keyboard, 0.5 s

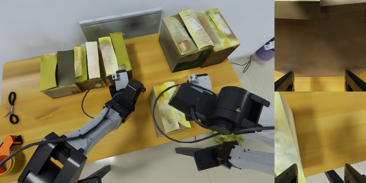R 207 502 134, 20 89 40, 97 -24 7, 54. L -77 650 273, -21 60 77, 97 2 25, 62. Camera 709, 0 94 34, 100 0 0

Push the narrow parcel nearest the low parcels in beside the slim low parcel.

R> x1 L> f1 x1
